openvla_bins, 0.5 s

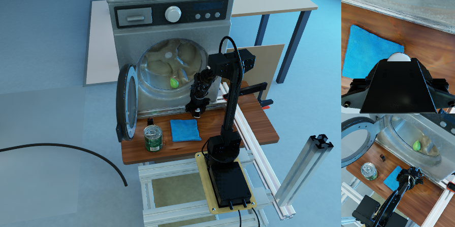R 99 -7 1026, -5 61 79, 91 -31 29, 28. Camera 806, 0 -70 -72

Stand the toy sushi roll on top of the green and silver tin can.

88 135 100 126 100 101 0
